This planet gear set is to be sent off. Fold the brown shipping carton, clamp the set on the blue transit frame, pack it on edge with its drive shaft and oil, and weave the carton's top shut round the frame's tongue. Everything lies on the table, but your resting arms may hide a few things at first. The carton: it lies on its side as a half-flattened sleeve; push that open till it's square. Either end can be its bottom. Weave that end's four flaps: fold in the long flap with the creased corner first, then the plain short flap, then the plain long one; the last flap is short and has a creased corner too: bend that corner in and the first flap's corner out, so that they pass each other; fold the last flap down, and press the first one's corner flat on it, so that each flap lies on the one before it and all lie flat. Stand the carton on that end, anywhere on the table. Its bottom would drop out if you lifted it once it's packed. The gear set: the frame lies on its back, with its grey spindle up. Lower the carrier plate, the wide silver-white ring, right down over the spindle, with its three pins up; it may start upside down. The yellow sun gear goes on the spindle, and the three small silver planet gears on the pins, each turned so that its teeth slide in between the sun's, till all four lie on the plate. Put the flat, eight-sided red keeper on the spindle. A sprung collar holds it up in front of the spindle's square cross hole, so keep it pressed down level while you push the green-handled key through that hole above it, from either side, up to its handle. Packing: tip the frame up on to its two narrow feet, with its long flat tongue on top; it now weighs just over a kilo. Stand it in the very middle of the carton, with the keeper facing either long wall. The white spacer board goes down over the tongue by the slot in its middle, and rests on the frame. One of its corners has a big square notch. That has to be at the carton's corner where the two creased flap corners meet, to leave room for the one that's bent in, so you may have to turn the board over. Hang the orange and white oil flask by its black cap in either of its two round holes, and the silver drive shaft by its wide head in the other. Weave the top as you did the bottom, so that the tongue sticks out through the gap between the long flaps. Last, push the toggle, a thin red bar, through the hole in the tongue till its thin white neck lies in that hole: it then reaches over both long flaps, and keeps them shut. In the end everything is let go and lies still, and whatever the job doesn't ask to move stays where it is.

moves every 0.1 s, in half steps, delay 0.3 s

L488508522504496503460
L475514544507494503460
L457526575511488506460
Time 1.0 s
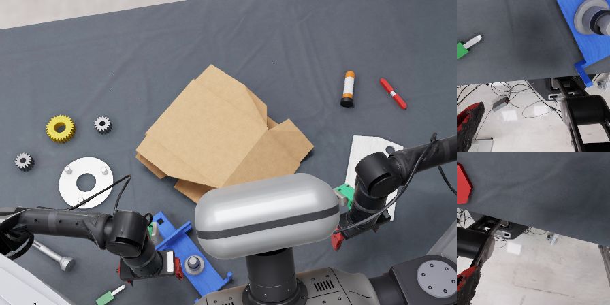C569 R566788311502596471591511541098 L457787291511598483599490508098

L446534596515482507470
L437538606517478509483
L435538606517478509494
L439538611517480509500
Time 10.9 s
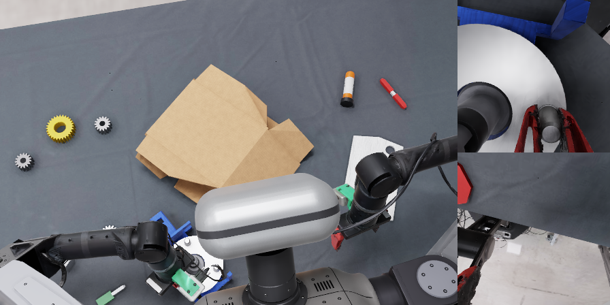C569 R566788311502596471591511541098 L466817294518596480433497425017

L496500499
hold
L494474499
L492448499500498502500
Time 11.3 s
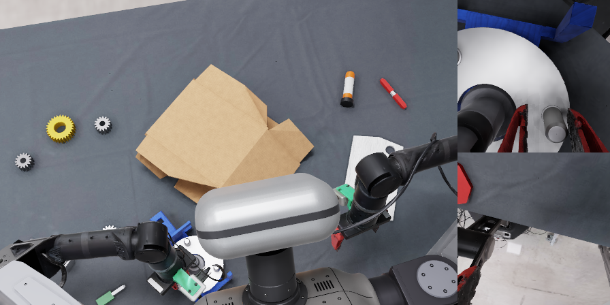C569 R566788311502596471591511541098 L467817295519596481433498425029

L492442509502496502540
L488450520504496501540
L482468529502490498540
L475480536502484498533
L466492553506476499521
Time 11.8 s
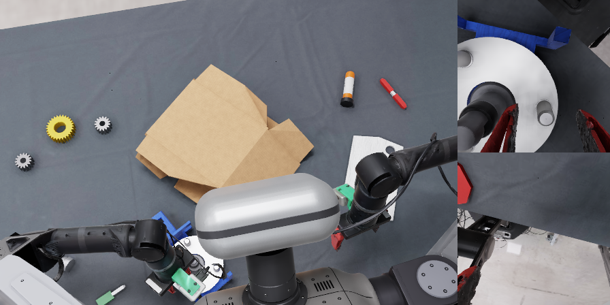C569 R566788311502596471591511541098 L466809294519596479435496424062

L458498561506470499508
L450500560504468499500
L449500558504466499500
L439500568503458496500
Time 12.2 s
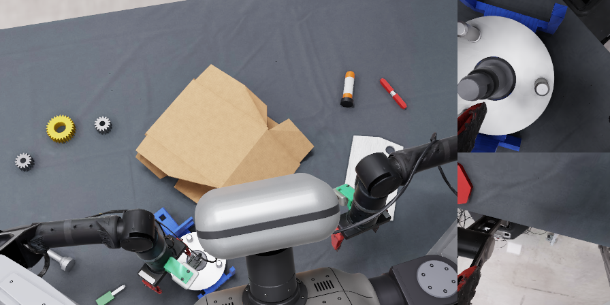C569 R566788311502596471591511541098 L462807301524596483445499416095

L430502579503452496500
L411502597505442497500
L405500606505436495500
L400500612505432495500
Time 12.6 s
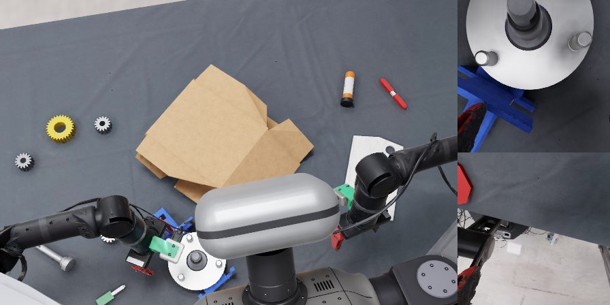C569 R566788311502596471591511541098 L452808314530595491469501405095

L402500612505434493500
L406502613505436493500
L410502611503436493500
L414500612504438491500
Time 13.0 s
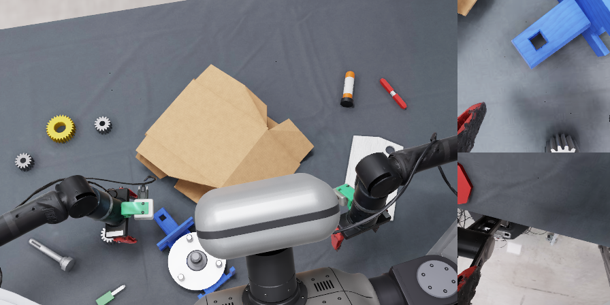C569 R566788311502596471591511541098 L435809335535593509513504401095

L416498613506438491500
L420498615505438493500
L424500614505440493500
L428500615506440491500
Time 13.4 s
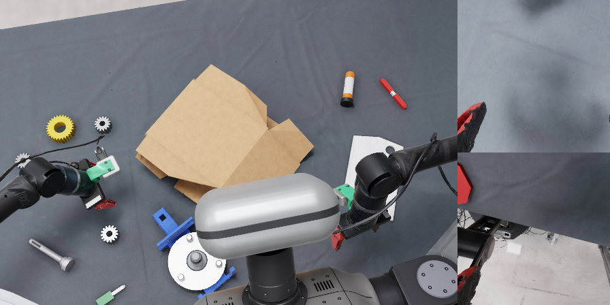C569 R566788311502596471591511541098 L416811356531591527557504418095

L432500615506442491500
L436500612506444491500
L443498609506448491500
L463498591505460493500
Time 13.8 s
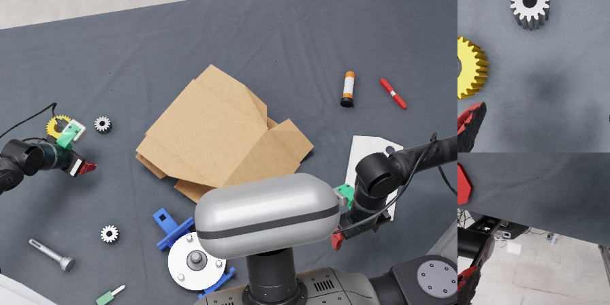C569 R566788311502596471591511541098 L397812376520589541588503452095

L478496575505470495500
L502496545503486496500
L514494523
L514494511
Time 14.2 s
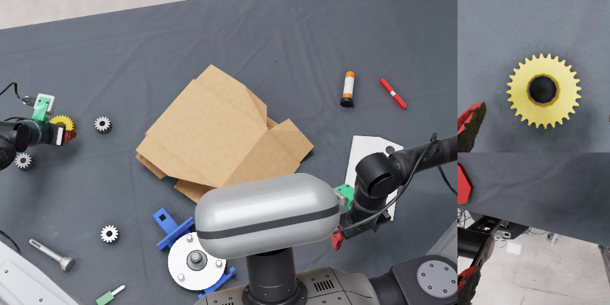C569 R566788311502596471591511541098 L385813391509587548598501480095

L507494505
L503494505
L503494505
L503496505
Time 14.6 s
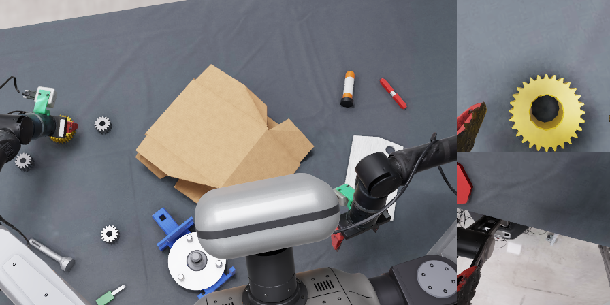C569 R566788311502596471591511541098 L385813395508587549599500483095

L504498503
hold
hold
hold
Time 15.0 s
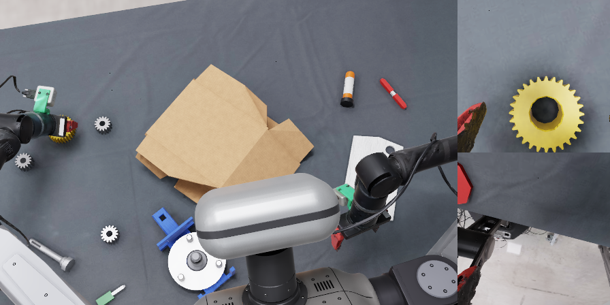C569 R566788311502596471591511541098 L386813395509587549599500483095

L498518498
L498534498
L501540496
L507544493
L507538495
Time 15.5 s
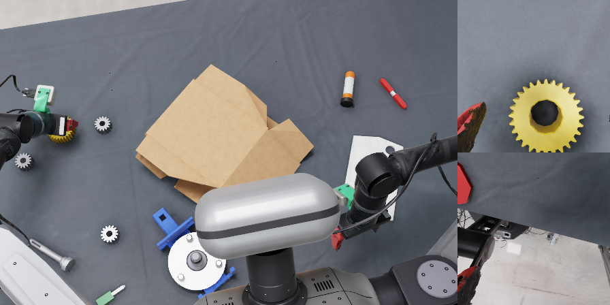C569 R566788311502596471591511541098 L385813396508586550599500484095

L507534495
L505524495498502500460
L505516495498502500460
L503508496498500500460
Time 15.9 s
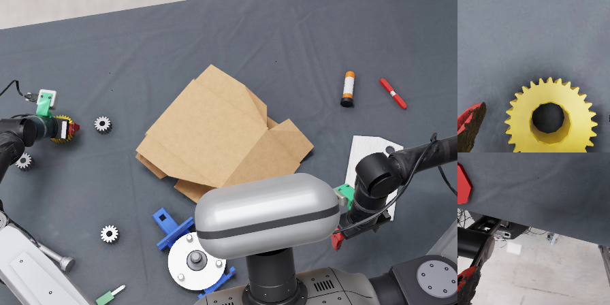C569 R566788311502596471591511541098 L385819396508586550599500484095

L503508496500500500460
L502506498500500500460
L501508496498500500460
L501508496
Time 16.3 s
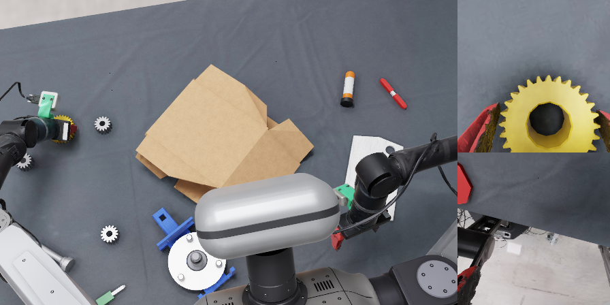C569 R566788311502596471591511541098 L386820396509586549599499484072

L503506496
L503506496
L501506496
L501506496
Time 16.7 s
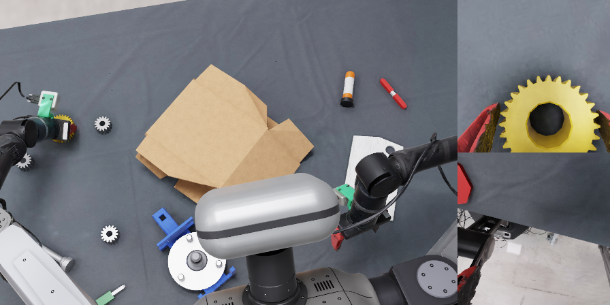C569 R566788311502596471591511541098 L385820396509586550599499484072

L503504496
L503504496
L500504498
L500504498
L502504498
L502504498
L500480498
L498458498
L498448491500504502490
L495444493504508503490
L508448477506516503490
L522454459505524505490
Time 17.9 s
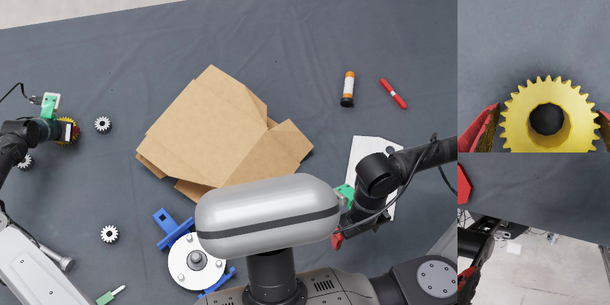C569 R566788311502596471591511541098 L390820393511588546598497481072

L546458429504538503490
L560456409504546503490
L564458398502550502490
L564458398502550502490
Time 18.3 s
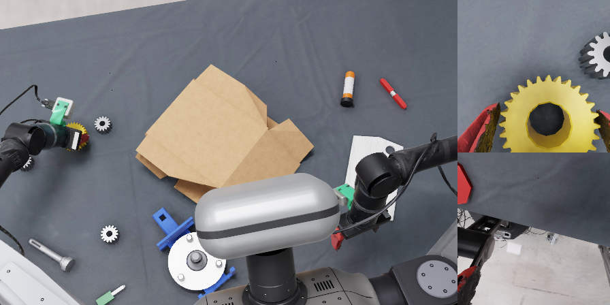C569 R566788311502596471591511541098 L398815386518587545594498466072

L568460399502548500490
L574460400502550500490
L575460402502550502490
L579462405502550502490
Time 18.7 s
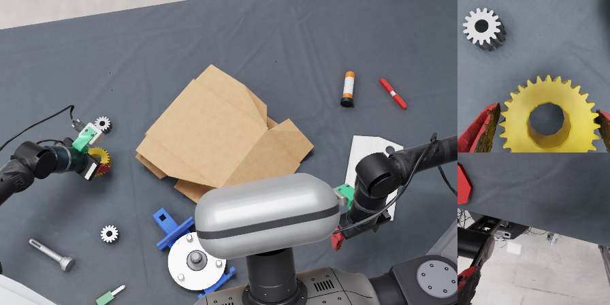C569 R566788311502596471591511541098 L418809364535587533571498429072

L581462405502552502490
L583464406502554502490
L584466412504552501490
L584468418504550501490
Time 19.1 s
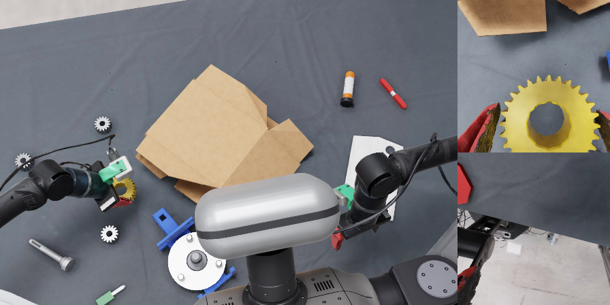C569 R566788311502596471591511541098 L436804342544588516540497408072

L587470416502550500490
L591468415502552500490
L588470421504550499490
L583472426504548499490
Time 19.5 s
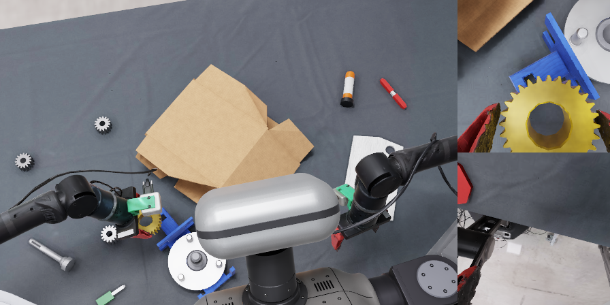C569 R566788311502596471591511541098 L453800322547588499505496400072

L565480445502536500490
L550484462502526498490
L529500487504516499490
L516512501504508499490
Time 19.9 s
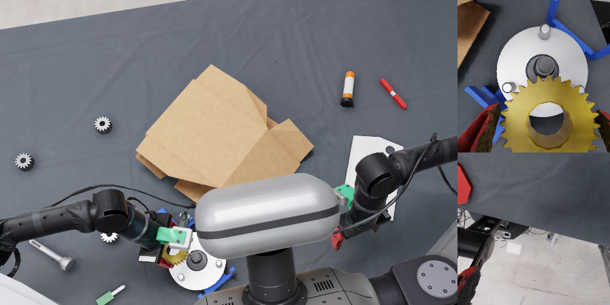C569 R566788311502596471591511541098 L468796306545588484475495403072

L511514508504504499490
L509510508505502497490
L506504509
L504504511
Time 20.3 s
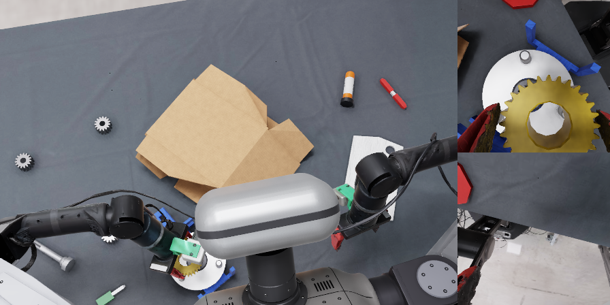C569 R566788311502596471591511541098 L473798303545587481468496405072

L502500513
L500496512
L498494512
L498494512
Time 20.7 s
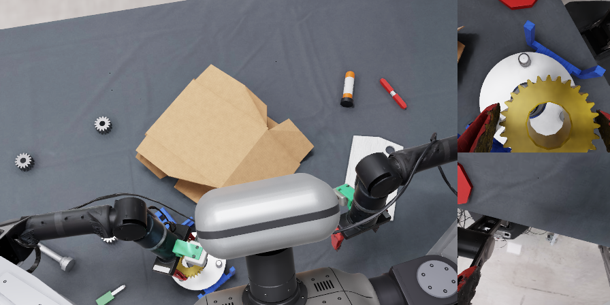C569 R566788311502596471591511541098 L474799303545587481467497406072

L498494512
L497494514
L498494510
L499496508
L499498506
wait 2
